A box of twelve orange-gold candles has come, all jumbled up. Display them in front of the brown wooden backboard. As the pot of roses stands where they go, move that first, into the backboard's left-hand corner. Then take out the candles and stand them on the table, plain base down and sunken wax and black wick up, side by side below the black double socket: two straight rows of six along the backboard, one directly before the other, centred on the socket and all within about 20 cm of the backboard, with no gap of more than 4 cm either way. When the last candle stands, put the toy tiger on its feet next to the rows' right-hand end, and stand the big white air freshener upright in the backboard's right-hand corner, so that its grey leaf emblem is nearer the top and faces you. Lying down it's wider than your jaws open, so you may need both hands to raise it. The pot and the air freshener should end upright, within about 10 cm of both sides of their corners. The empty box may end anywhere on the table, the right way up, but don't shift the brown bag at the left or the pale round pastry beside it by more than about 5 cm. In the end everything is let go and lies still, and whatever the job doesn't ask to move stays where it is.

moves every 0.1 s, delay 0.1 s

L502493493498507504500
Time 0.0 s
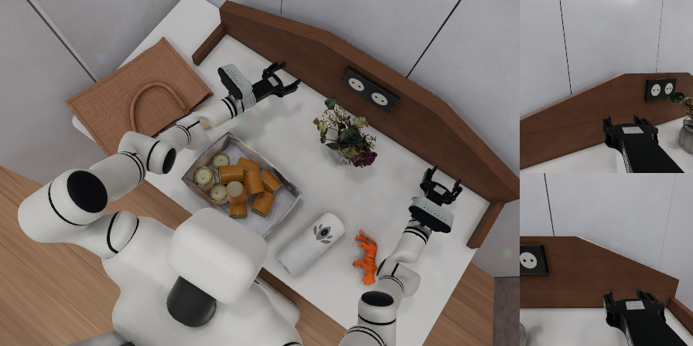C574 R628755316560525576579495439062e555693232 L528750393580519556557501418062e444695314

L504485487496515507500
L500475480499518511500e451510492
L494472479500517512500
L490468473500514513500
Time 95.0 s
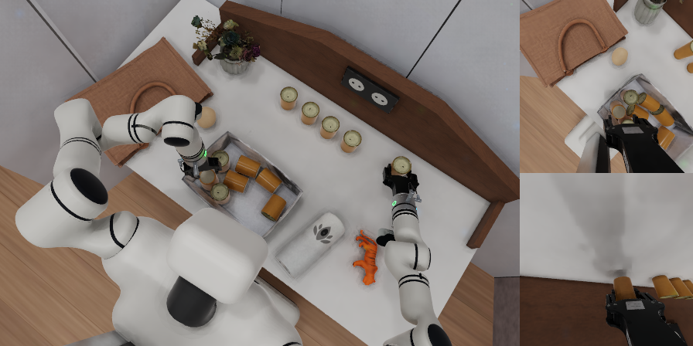C574 R601767324521560577404499527050e570685220 L466754322499600500599501512059e416685325

R502498501
R502497501
R502498501
hold
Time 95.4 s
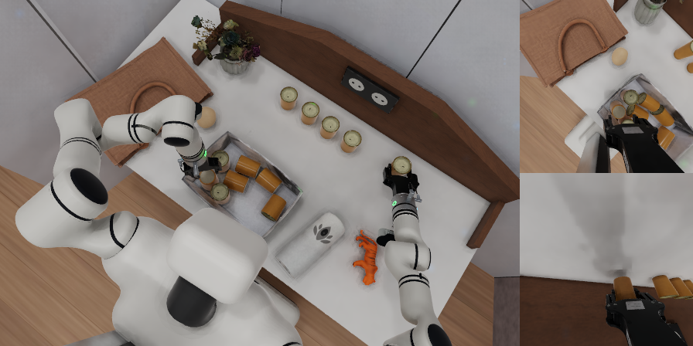C574 R601767324521560577404500527050e570685220 L466754322499600500599501512059e416685325

R502499501
R501498501
R502497501e498503498
R501498501
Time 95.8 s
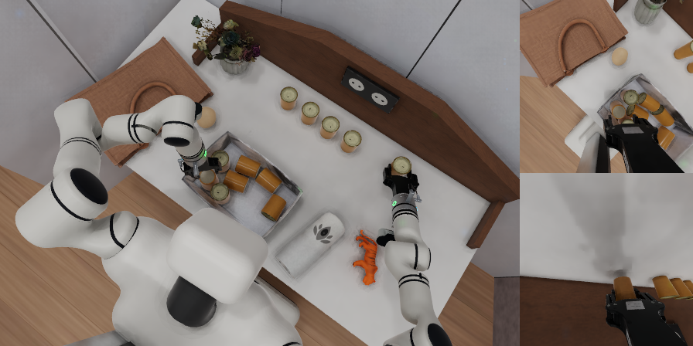C574 R601767324521560577404500527050e570685220 L466754322499600500599501512059e416685325

hold
R501499500
R501499500
R501498501
R501498501
R501503501 L500510501
R501508501499500500490 L500519502
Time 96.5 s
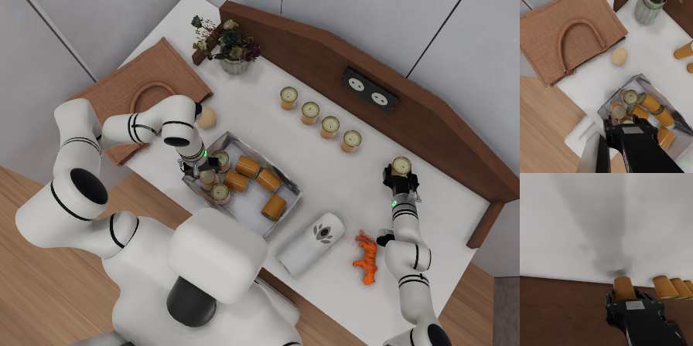C574 R601768324521560577404499527050e570684221 L466755323500600500599500512059e415685324

R502507502 L499522500
R502504505 L499520499
R501504503 L499519499
R502503504 L499518499
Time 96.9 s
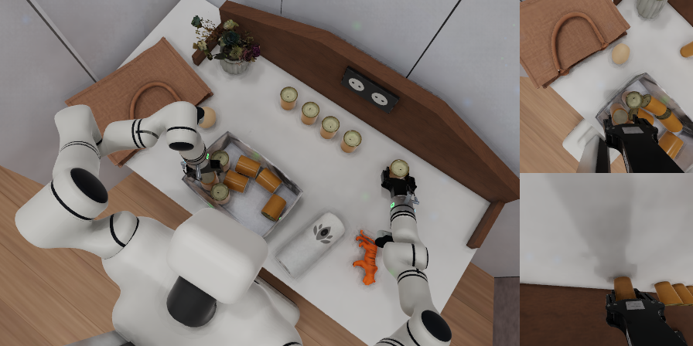C574 R601772324521561576404500527050e570683225 L466763323499600500599501512059e414687322

R501501503 L500517498
L500516498
R500501499500500500514 L499509499500500500477
R500501499500500500510 L499503499500499500477
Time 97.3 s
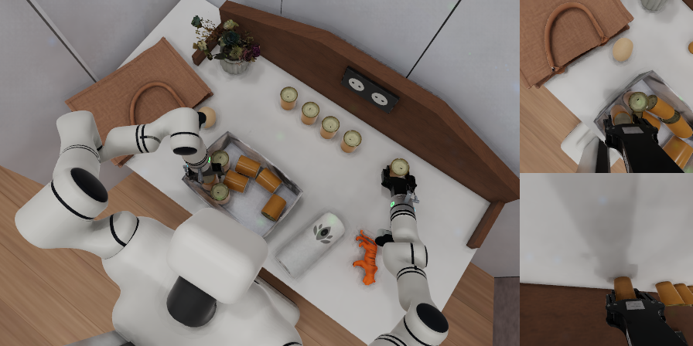C574 R601772324521561577404500527051e570683227 L466768323499600500599501512056e414689320

R500500500500500500507 L500501499500500500485
L500501499500500500490
L500501499500500500490
L500501499500500500490
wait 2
R500495495 L500488499
R499490491 L500476499
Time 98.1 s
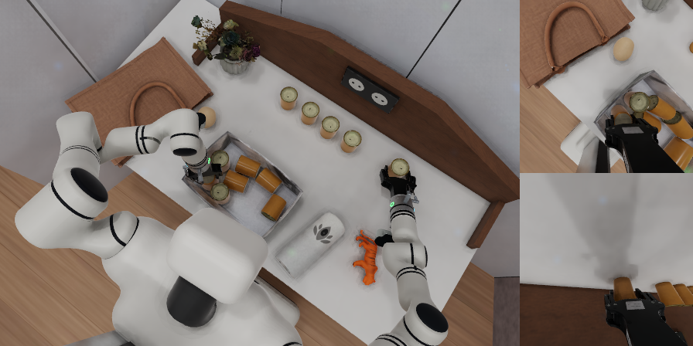C574 R601771325521560577403500526058e569684224 L466767322499600500599501513048e413688320

R499489484 L501467502499501498490
R498491481e492517463 L502464502498502497490
R496494481 L501466503499502496490e498492507
R491494481500499501500 L505466503498503494490e497491507
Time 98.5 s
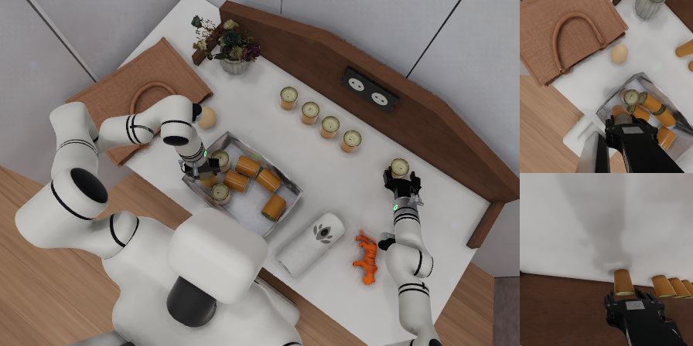C574 R601765321522560577404501527058e569687214 L466755322502600498599498511048e413685324

R490488482503496499500 L508466502495504493490
R494484481504496499500e512488473 L510465504495504493490
R501489486502498499500 L506477504497502495490
R495488489505494496500 L514482503497503494490
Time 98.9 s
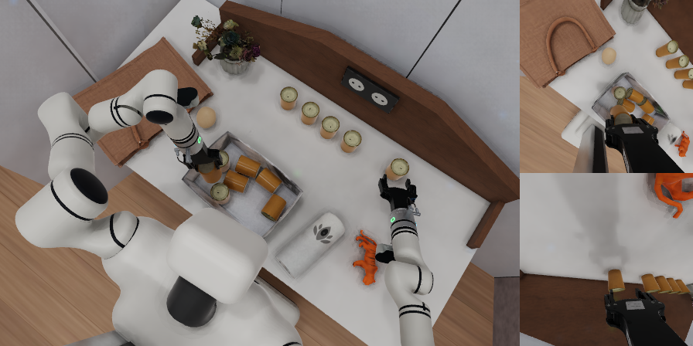C574 R596760314518557580402500522058e570686203 L470741323512599491599488506048e412680327

R483486488508491497500 L523480501494505491490
R485485486508492497500 L527478503494504489490e502490508
R484483489508493497500 L529484502494503489490e504495506
R476487489508492497500 L533489500494504489490
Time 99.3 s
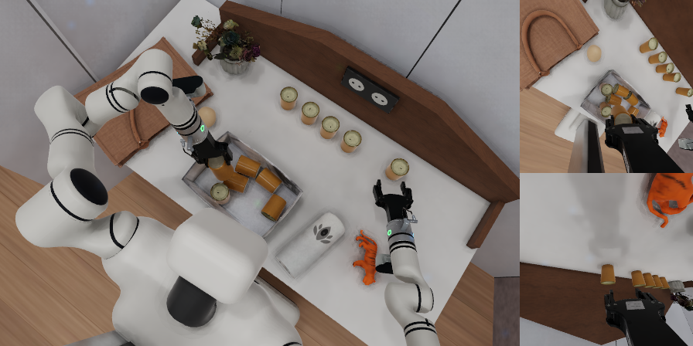C574 R589755311510548587401501511058e573682198 L479734323523596482597477501048e413678329

R472489489508491497500 L536490498493503489490
R472489490508492498500 L537490495494503489490
R471489492508492498500 L537491494494503489490
R469490492508491498500 L538491492494504489490
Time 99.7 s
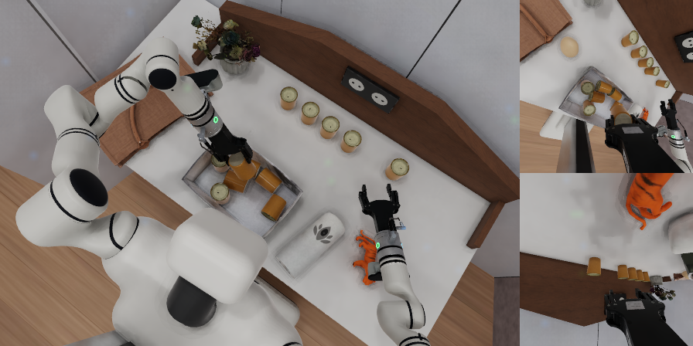C574 R575750307499536593400505497058e572682193 L494730321537588471592461498048e418679330

R480493494505495498500 L525493495496502492490
R480493495505495498500 L523490494496502492490
R470491495507492499500 L527487493495502490490
R465490494508491498500 L532484492494503488490
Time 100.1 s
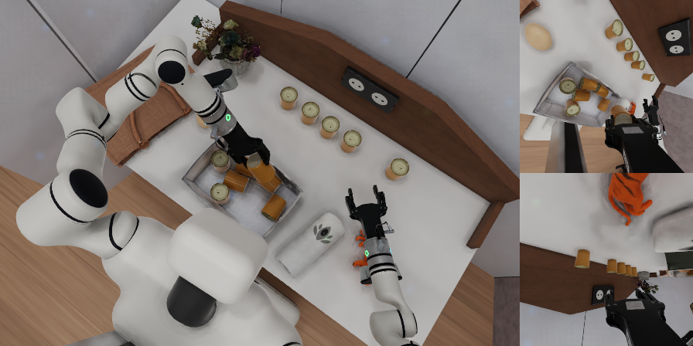C574 R564746305491528596401509488058e571683191 L505726318546581464586450498048e422681330

R466488495508491498500 L519491495496502493490
R465488494508491499500 L507497498
R467488495508491498500 L502499499
R467488495509491498500
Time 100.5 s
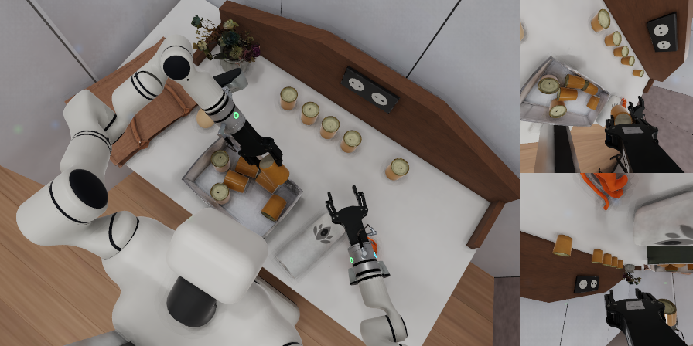C574 R552742304480518596404514478058e569684191 L509724317550577460583445498048e424682329

R466487495509491498500
R468488496508491498500
R468487496508491498500
R469488497509491498500
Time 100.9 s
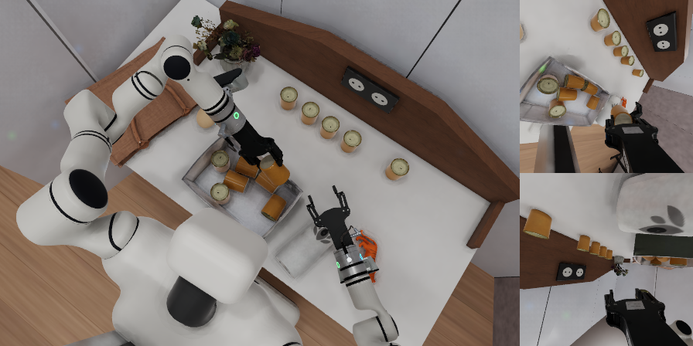C574 R539736302468508595408521468058e567686193 L510723317550577460583445498048e424682329

R472489497508492499500
R482493499505495499500
R485494499504495499500
R485494499504495499500
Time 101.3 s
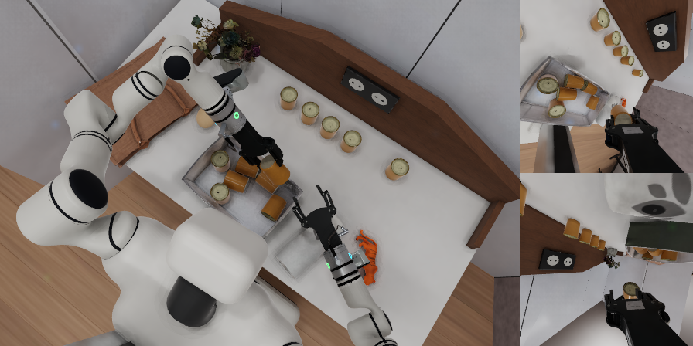C574 R529732302459499591412527461058e566689196 L510723317550577460583445498048e424682329

R486494499503496499500
R488495499503497500500
R490497499503497500500
R491498499502497499500
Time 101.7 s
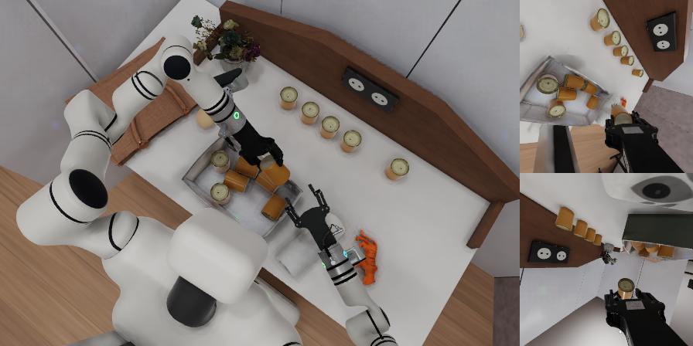C574 R525730301455496589414529458058e566689197 L510723317550577460583445498048e424682329

R491497499502497499500
R491497499502497500500
R492497499502498500500
R494498499
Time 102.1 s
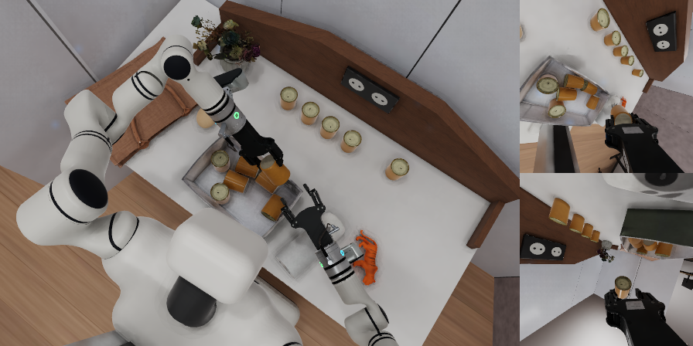C574 R522729301452494587416532456058e565690199 L510723317550577460583445498048e424682329

R497499499
hold
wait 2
R494501507
R489501515500499499500
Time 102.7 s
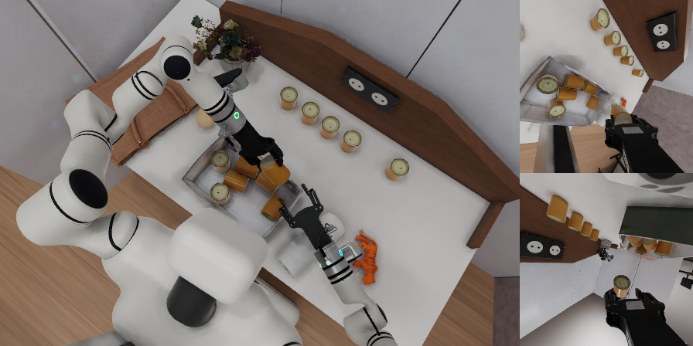C574 R520729302452494587416532456058e565691200 L510723317550577460583444498048e424682329

R487499519
R490498517
R493498511
R495498509
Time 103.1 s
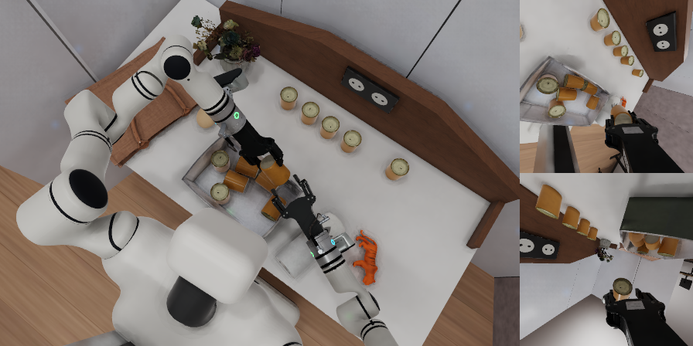C574 R516729308451494587417532455058e564692203 L510723317550577460583444498048e424682329

R495499510
R495498510
R497499507
R498499506
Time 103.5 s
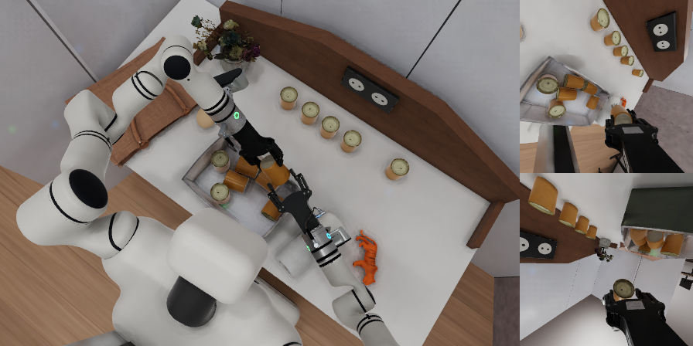C574 R515729311451494587417532455058e563693206 L510723317550577460583444498048e424682329

R498499507
R497499507
R496499507
R498499505500501500478
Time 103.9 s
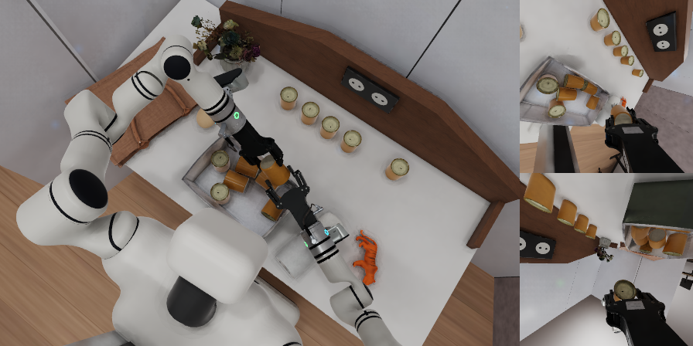C574 R513729313451494587417532455058e562693207 L510723317550577460583444498048e424682329

R500499503500500500478
R501500501500500500486
R500499501500500500487
R500499500500500500487
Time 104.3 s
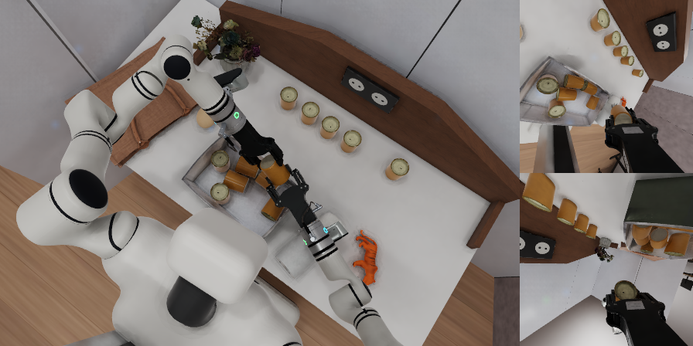C574 R513729314451494587417533455051e562693207 L510723317550577460583445499048e424682329

hold
hold
hold
hold
L500500500500500500515
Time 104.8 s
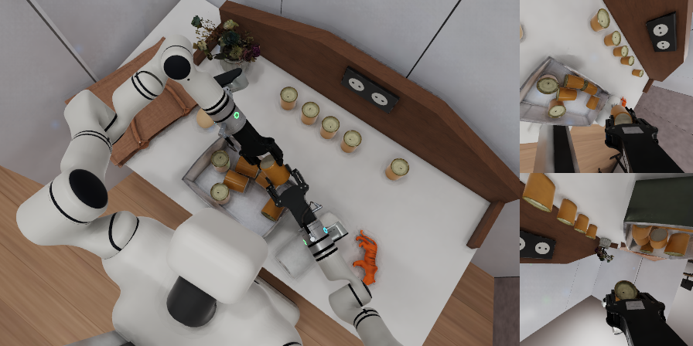C574 R513729314451494587417533455051e562693207 L510723317550577460583445499048e424682329

L499500500500500500515
L499500500500500500511
hold
L499502501
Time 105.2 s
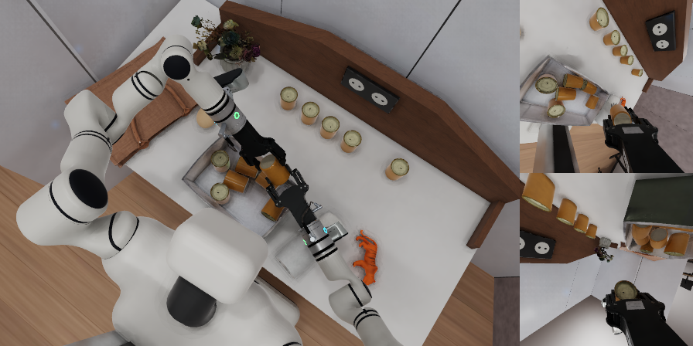C574 R513729314451494587417533455051e562693207 L510723316551576460583444498061e424682329

L499502501
L499502501
L492492506
L485482511
R505501493500500497490 L483480514503498502500
R509502486500499495490 L484482513505498504500
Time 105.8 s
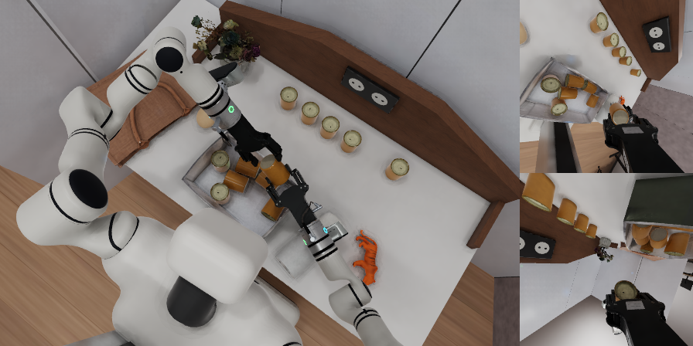C574 R513728313451494587417533455051e563693207 L507718319551576460583444499061e423680331

R510505488500497488490 L485493511509497508500
R508505493500496482490 L485502511513495511500
R507504498500495480490 L483513508515495512500
R508505500500495480490 L482519508515495512500
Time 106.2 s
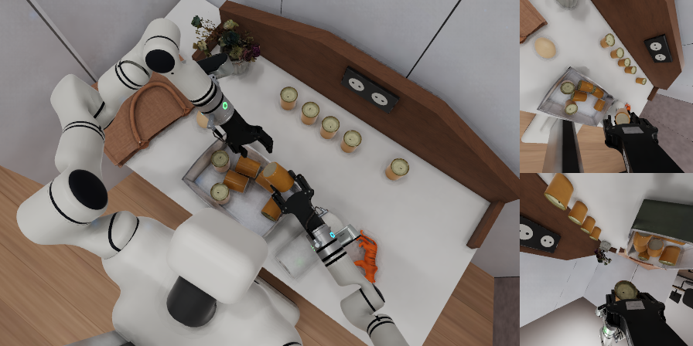C574 R516730310446506584429550451051e569687204 L501717323542588477590456498061e422674334

R508506504501495480490 L481526506514495512500
R508506505501495480490 L482528506514496511500
R508507507501495480490 L482531504514496511500
R509507509501496480490 L482532503514495510500
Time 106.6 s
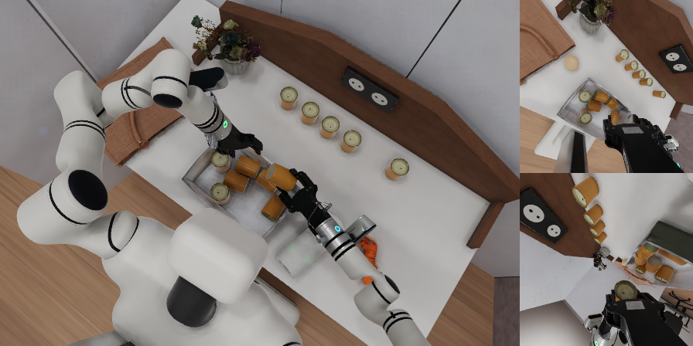C574 R519733311444521580449568447051e575681206 L493729326529596499596471498061e424675334

R506504507501497488490 L489519500509498506500
R505504507501497488490 L489519499509498506500
R507508510500496483490 L485527503513495509500
R509508514501495480490 L482530498514495510500
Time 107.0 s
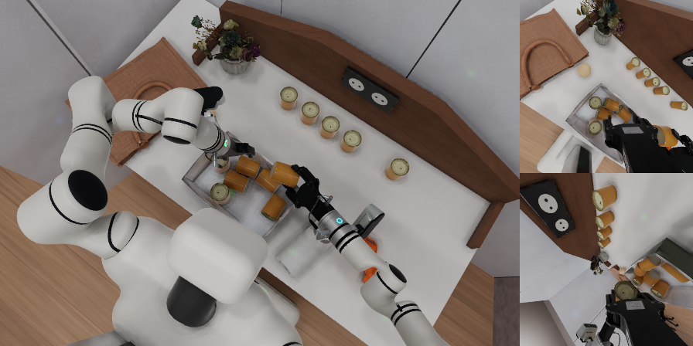C574 R521735314446531578464576445051e578677209 L488738327520597514598480500061e427679332

R510508515501495480490 L483528498514495510500
R509510515501495480490 L483525498514495510500
R509510516501495480490 L483523499515494509500e528512489
R510510517501495480490 L483520499515494509500e528511487
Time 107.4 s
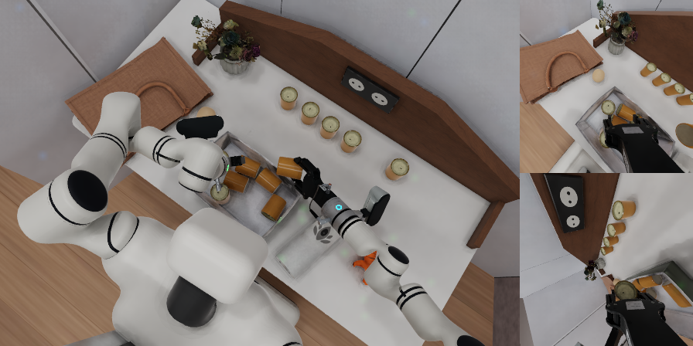C574 R526740320453547574494582444051e581670218 L480750327503593538599494508061e437686326

R510509518502495480490 L483517501515495510500
R510509519502495480490 L491510500509497506500
R509510519501495480490 L498503499503500502500
R509509519501494480490 L499499502e505493506
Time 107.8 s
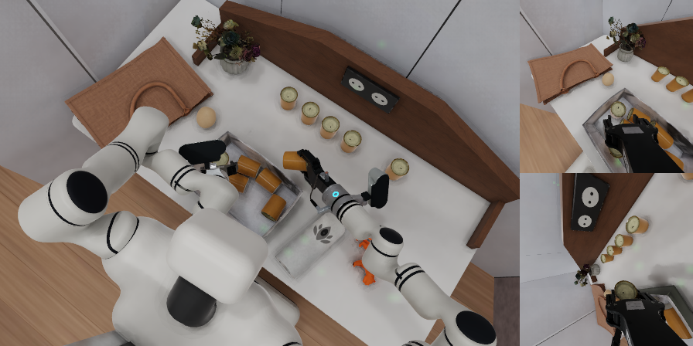C574 R530744326462558572517581444051e581666226 L476755327494587549599501512061e444689322

R509508520502494480490 L499499502e506491509
R509508520502495480490 L500498503
R508509519502495480490 L500499502
R507509518502495480490 L499500502
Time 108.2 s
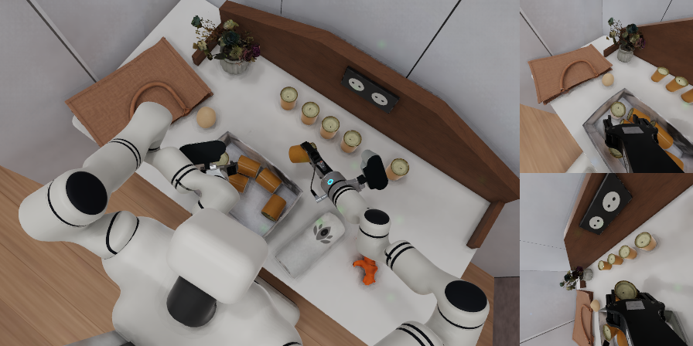C574 R535748333474567570544573447051e578661238 L476755327494587550599500512061e446687324

R507508518501495480490 L499500502e505491507
R507508517501495480490e479488531 L499499502e507489509
R507507518502495480490 L500498504
R505507516502494480490 L500499503
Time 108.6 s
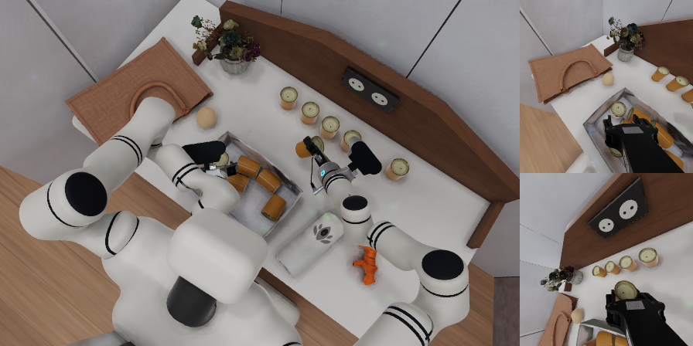C574 R541753339492572569568554451051e570658250 L476755327494587550599501512061e448685326

R504507514502494480490 L499499502
R504508513502495480490 L499499502e505491506
R503508512502495480490 L499499502e507489507
R501509509501495480490 L501499504
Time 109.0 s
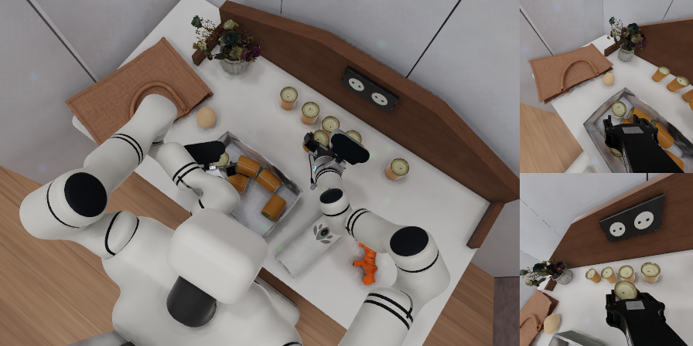C574 R544756344506572570583536456051e561657258 L475755327493587549599501512061e449684326

R501508508501495481490 L500499503
R499508507502495481490 L499499502
R499508505502495480490 L499499502
R496510502501497487490 L499499502e505491505
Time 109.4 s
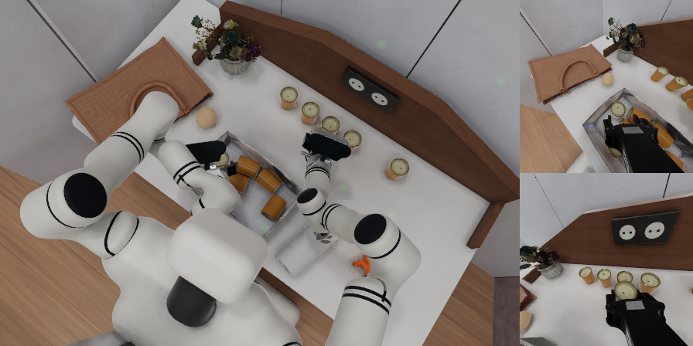C574 R547760346523566571593507463051e550661264 L476755327494587550599500512061e450682327

R495509501501499495490 L499499502e506490506
R499508500 L500499504
R501507500500499497490 L500499503
R500507500500499497490 L499499502
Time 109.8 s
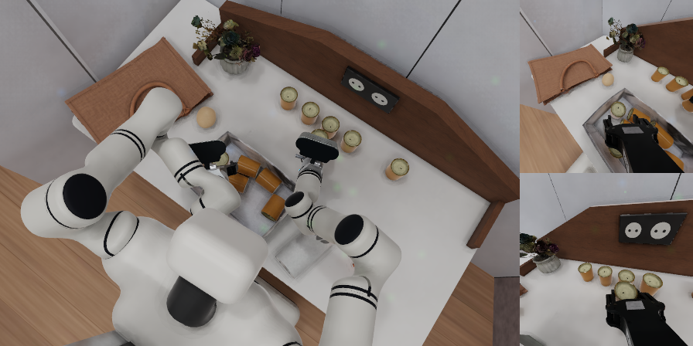C574 R545763347525565572594503465051e544666264 L476755327494587550599501512061e451680328

R500507500500500497490 L499499502
R500504499 L499499502e503494503
L499500502e503494503
L500499503
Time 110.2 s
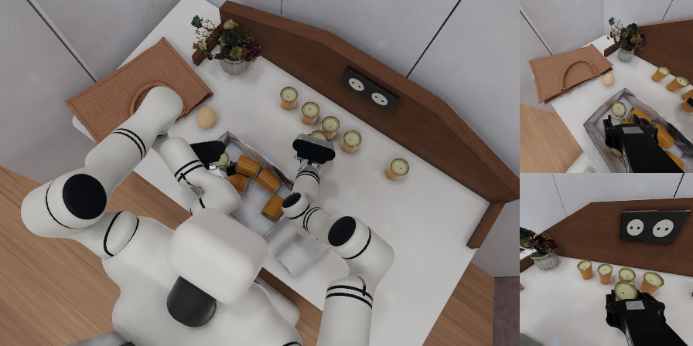C574 R545765347526565572594501465051e542668264 L476755327494587550599501512061e452679329

L500499502
L500499502
L500499502
hold
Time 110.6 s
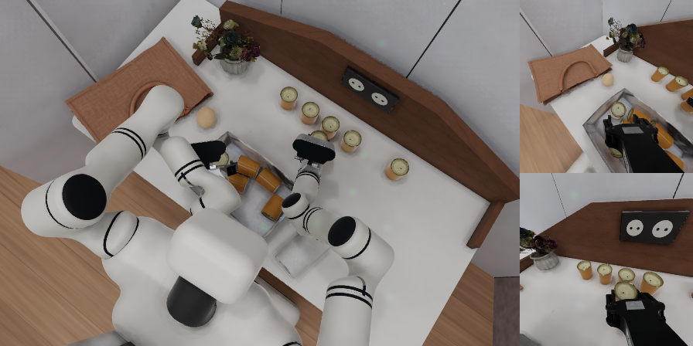C574 R545765347527564572594500465051e542668264 L476754327494586550599501512061e452678329

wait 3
R500505501 L499508507
R500509501501500500490 L498516513499499500500
R499511499 L496520514
R498512498 L497519513
R499509499 L497518510e484510497
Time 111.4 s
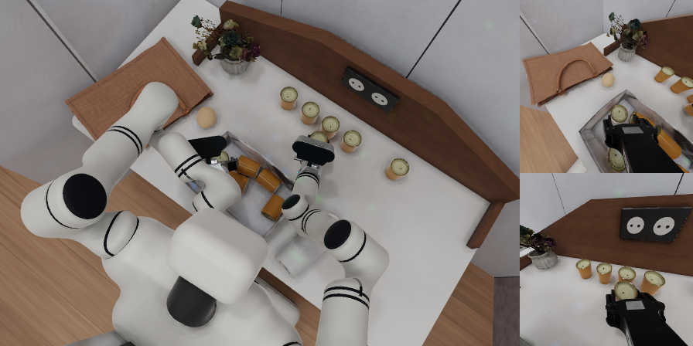C574 R546768347527563572594500465051e541671263 L476760332493587549599500513061e449678330

R499508499 L497517509e483512495
R499505499e502508495 L496517506
R499503499e503506495 L497516505
R501502499500500500514 L498509503500501500476
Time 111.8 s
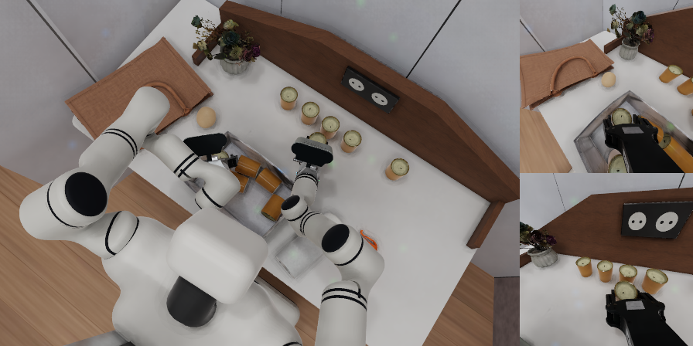C574 R545770347527563572594500465051e540674262 L475767336493587549599500513061e444681330

R501501499500500500510 L498503501500501500476e493505497
R499501499500500501507 L500501500500500500484e495504498
L500501499500499500486
L500501498499500500486
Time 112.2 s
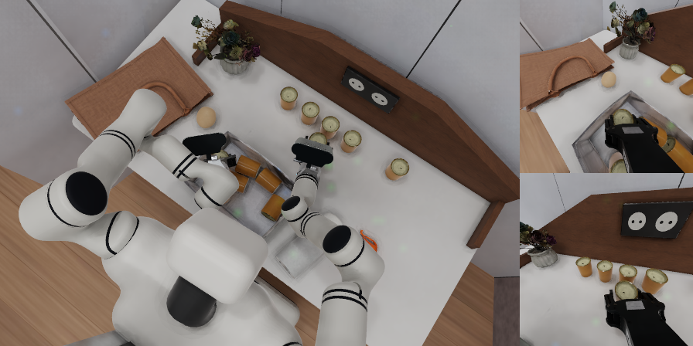C574 R545770347527563573594500465059e541675261 L475768337493587550599500512051e442682329

L500501498499500500486
hold
hold
R497490491 L500489498
R495479483 L500477498
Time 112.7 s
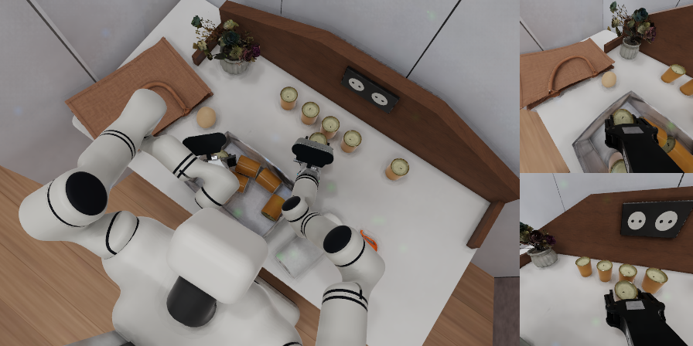C574 R544769345526564572594501465059e543672261 L474767336493587548599501513051e443681330

R494471480500496498500 L504463504501503499490
R495467480500492497500 L507456506500505499490e497486511
R495476484499489497500 L516463512500507499490e498484511
R496484489498488497500 L521473516500507498490
